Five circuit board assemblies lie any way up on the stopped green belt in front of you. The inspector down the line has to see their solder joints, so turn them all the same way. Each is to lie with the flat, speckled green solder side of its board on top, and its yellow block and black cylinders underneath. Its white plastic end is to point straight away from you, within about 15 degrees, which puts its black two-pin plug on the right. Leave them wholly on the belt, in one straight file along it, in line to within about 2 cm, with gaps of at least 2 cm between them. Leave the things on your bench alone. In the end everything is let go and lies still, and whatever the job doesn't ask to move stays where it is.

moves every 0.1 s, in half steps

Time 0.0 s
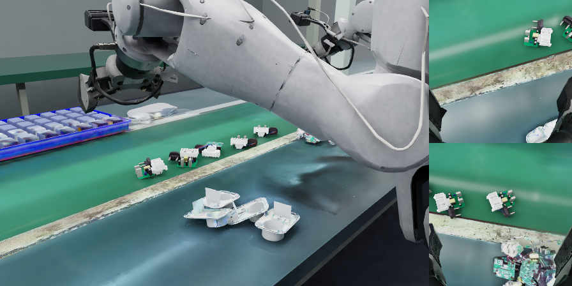C518 R556532534433556548557497582121e653529457 L457533426460562567586500551121e549524357

R482522489499494499494
R465544478496488496494
R461552476496488493500
R460550477497488494493
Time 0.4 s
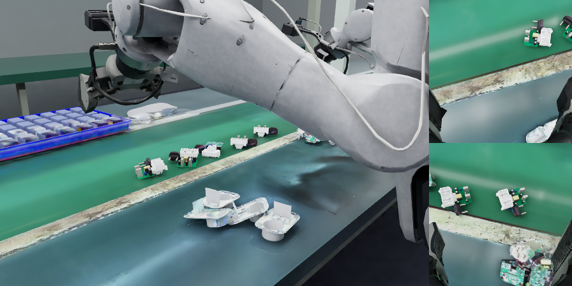C518 R550540530432559543551497586115e652529458 L457533426460562567586500551121e549524357

R457552474496486496493
R461550476496486496495
R460548477497488494493
R457552474497486494493
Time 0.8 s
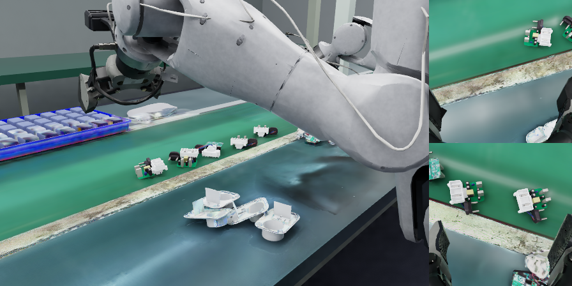C518 R542551525430563535543498590106e649529460 L457533426460562567586500551121e549524357

R460548475496486496495
R461548476496488496493
R458548476496488496494
R461546479497488494500
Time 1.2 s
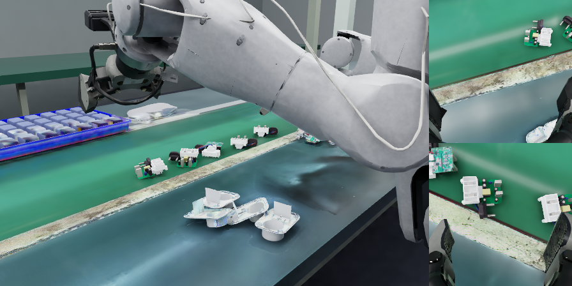C518 R534561520430566527535499594098e645529462 L457533426460562567586500551121e549524357

R476526489499492496500
R481520491499494499493
R479522489499494499493
R479524487497494497495
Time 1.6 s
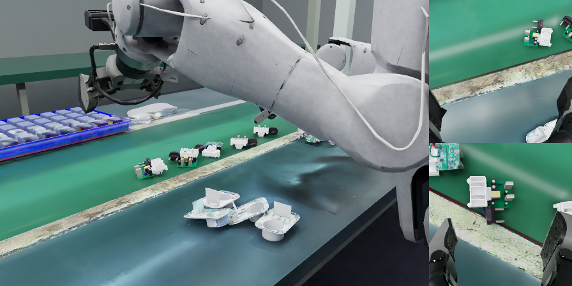C518 R530566518430568523530499595092e642529463 L457533426460562567586500551121e549524357

R483518491499494499500
R486512494
R490512495499496499500
R489510494
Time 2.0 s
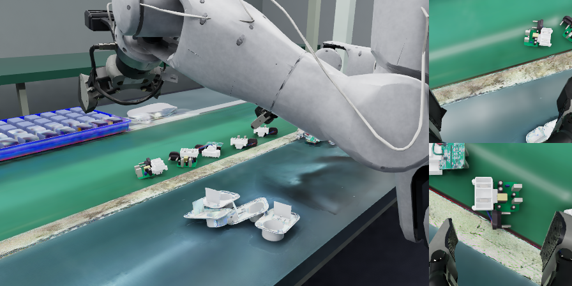C518 R528569516430569520527500596091e640529464 L457533426460562567586500551121e549524357

R490510495
R489510494500498500500
R492508497
R496504498
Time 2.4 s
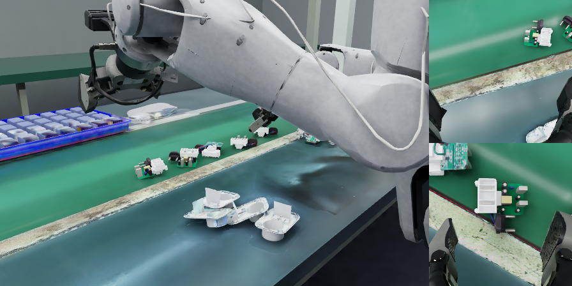C518 R526570515430569519526500596091e639529464 L457533426460562567586500551121e549524357

hold
hold
hold
R483516502500498500500
R472528505
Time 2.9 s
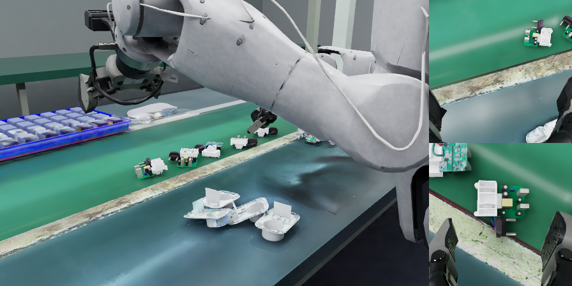C518 R524572516430569519526500597091e637529465 L457533426460562567586500551121e549524357

R470528506
R481514506500498497500
R484512504
R483512505
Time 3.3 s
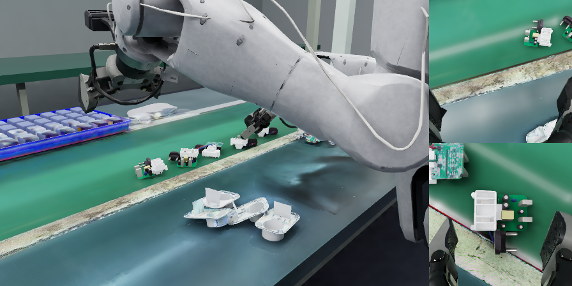C518 R520576517431570518525500597091e633528467 L457533426460562567586500551121e549524357

R484514504
R487510504
R487508504
R489508502
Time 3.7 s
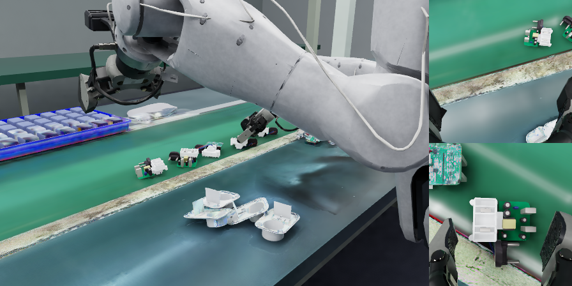C518 R518579517431570518525500597091e631528468 L457533426460562567586500551121e549524357

R490508504
R490508504
R493504504500500500467
R496500501500500500467
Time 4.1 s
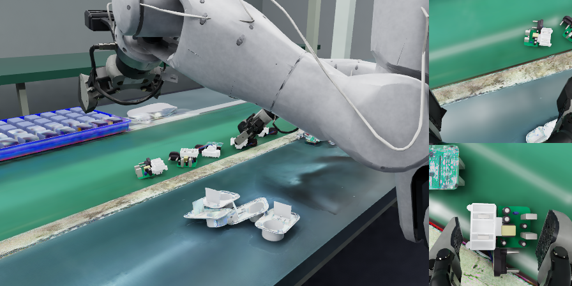C518 R517580517431570518525500597078e629527468 L457533426460562567586500551121e549524357

R499498501501500501478
R499500501500500500483
R500500500500500500483
R500500500500500500483
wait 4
R497470497496500501490
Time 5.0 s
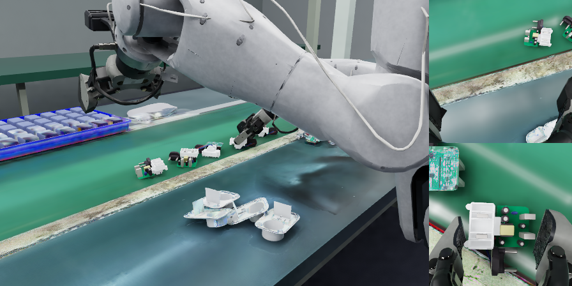C518 R516579517431570517524500597075e629527468 L457533426460562567586500551121e549524356

R493440496491500503490
R487420495490500504490
R490448498494500503490 Le494496481
R482450492483500505490 L511494520513506502494e505498482
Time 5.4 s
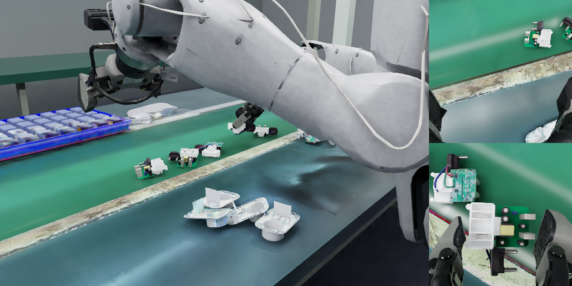C518 R515569516430570512524508597075e627527468 L457532427460560569586500551120e549524355

R475446482469500507490 L521490538525514504494
R473448492478500509490 L517496528520510501495
R475452491477500508490 L516496526520508501493
R474450481467500506490 L521488540530514502493
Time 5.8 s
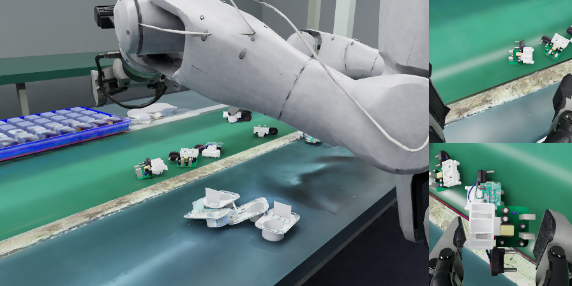C518 R511559512427568498523528593075e621525469 L461530435465546581591495542112e552524355

R464436482463500507490 L528490548532516503490
R463436480461500509490 L527492546532514503493e504498480
R464436482461502509490 L527492546532514503490e495496472
R465438480461502509490 L528496545530518502493
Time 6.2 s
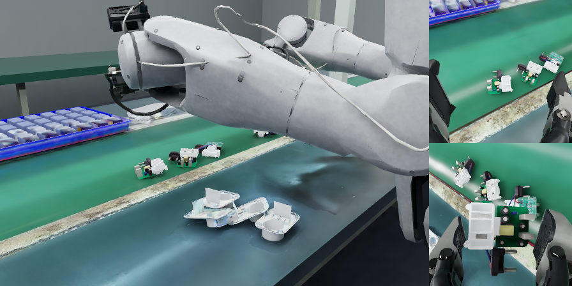C518 R504547507423561480521554582075e612522471 L466526444474524594595489529100e553524353

R465438478461500509490 L527492546530518502489
R465438478461500509490e472478526 L524488549532516503493
R464438479460500507490e476478530 L525486550534516501489e475496493
R468442483464498506490 L524488549534514501493e464494487
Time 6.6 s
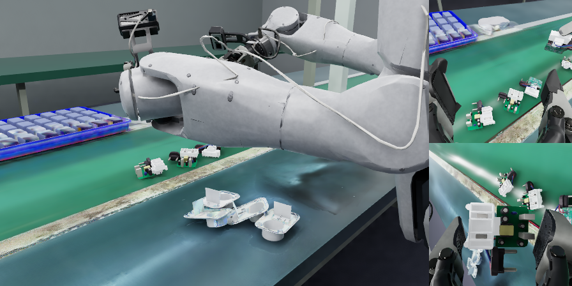C518 R497535502420549464518575563075e606517474 L472523454485499599598486515088e550524355

R468440480463500507490 L525494548530516505490
R467438476461500509490 L528490551531518504493
R467438476459498508490e482480519 L524484552532516503489e454494521
R465438478460498507490e486480524 L522486550532516503493e443490515
